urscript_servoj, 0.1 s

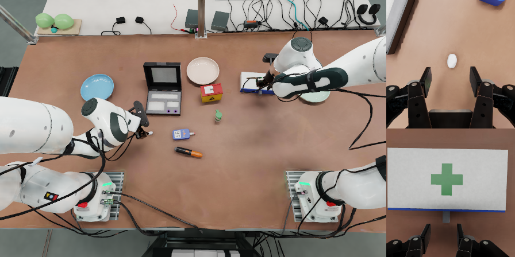R joints 13 15 8 -135 -12 155 36, 507 -335 94, 12 0 -99, -9 -100 -1, 42. L joints -17 -4 -29 -166 -71 171 88, 284 303 80, 9 -25 -96, -92 -40 1, 56. Camera -11 32 940, 33 2 -95, -1 -100 -3
servoj([0.2191, 0.2565, 0.1409, -2.3559, -0.2028, 2.7119, 0.6211]) # right
rq_move(134) # right
servoj([-0.3045, -0.0642, -0.5063, -2.8966, -1.2417, 2.9912, 1.5433]) # left
rq_move(93) # left

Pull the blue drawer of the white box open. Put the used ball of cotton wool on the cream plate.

servoj([0.2269, 0.2525, 0.1340, -2.3584, -0.2359, 2.7197, 0.6589]) # right
rq_move(132) # right
servoj([-0.3070, -0.0451, -0.5053, -2.8891, -1.2825, 3.0132, 1.5928]) # left
